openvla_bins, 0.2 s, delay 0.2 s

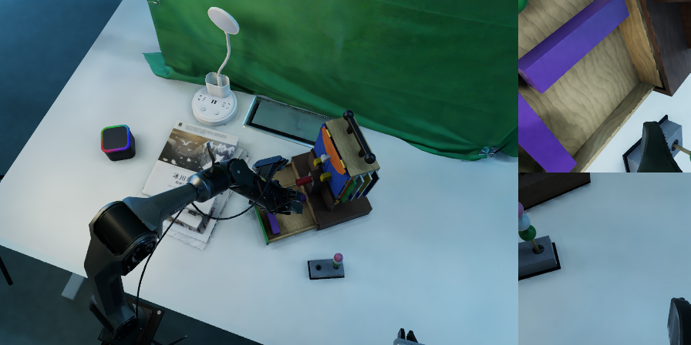R 292 329 793, 21 -45 87, 97 23 -11, 12. L 81 88 970, 65 40 64, 73 -13 -67, 29. Camera 1020, 0 -42 -91

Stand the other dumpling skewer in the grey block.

128 128 128 128 128 128 29 121 122 132 151 133 145 72
